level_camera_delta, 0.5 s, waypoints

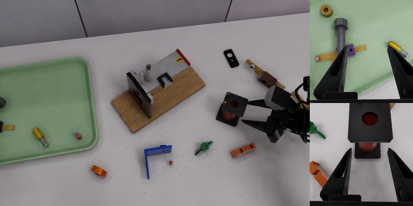R 235 853 300, -80 51 33, 39 1 92, 47. L -378 791 251, 20 69 70, 96 -1 -27, 52. Camera 912, 0 93 36, 100 0 0

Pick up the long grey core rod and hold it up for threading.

R500500500500500500501 L468529514484495504499
